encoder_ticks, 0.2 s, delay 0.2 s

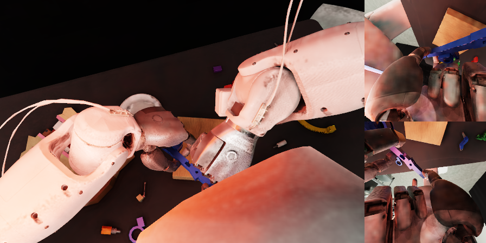R joints 132 -30 -51 115 -126 -41 32, 263 -33 221, 6 23 -97, 42 -89 -19, 26, tips -51 -76 196, -50 -112 198, -28 -77 96, -8 -81 89, 9 -88 81. L joints 85 -47 -2 107 -105 25 20, 330 6 184, -30 -15 -94, 59 -81 -6, 11, tips -48 83 191, -48 104 192, -29 79 95, -10 81 92, 9 87 82. Camera 186 62 801, 34 -14 -93, -37 -93 0
3548,1707,1472,3355,610,1584,2412,26,-51,-76,196,-50,-112,198,-28,-77,96,-8,-81,89,9,-88,81,3016,1510,2023,3263,851,2338,2275,11,-48,83,191,-48,104,192,-29,79,95,-10,81,92,9,87,82

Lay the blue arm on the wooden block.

3536,1713,1472,3347,604,1581,2404,26,-51,-76,196,-50,-112,198,-28,-77,96,-8,-81,89,9,-88,81,3016,1510,2023,3263,851,2338,2275,0,-48,83,191,-48,104,192,-29,79,95,-10,81,92,9,87,82
